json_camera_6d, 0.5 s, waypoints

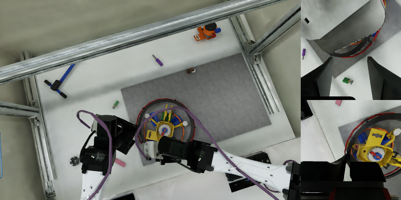R 65 214 828, -50 26 83, -3 -96 28, 12. L -62 131 785, 25 -17 95, -39 88 26, 63. Camera 956, 0 -19 -98
{"right": {"position": [0.065, 0.214, 0.828], "rotation": [-0.866, -0.116, -0.486, -0.028, -0.960, 0.279], "gripper": 0.012}, "left": {"position": [-0.062, 0.131, 0.785], "rotation": [0.886, 0.438, -0.155, -0.391, 0.883, 0.260], "gripper": 0.063}}

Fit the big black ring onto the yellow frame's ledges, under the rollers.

{"right": {"position": [0.063, 0.219, 0.831], "rotation": [-0.866, -0.107, -0.489, -0.044, -0.957, 0.286], "gripper": 0.000}, "left": {"position": [-0.062, 0.131, 0.785], "rotation": [0.885, 0.439, -0.154, -0.391, 0.882, 0.263], "gripper": 0.063}}
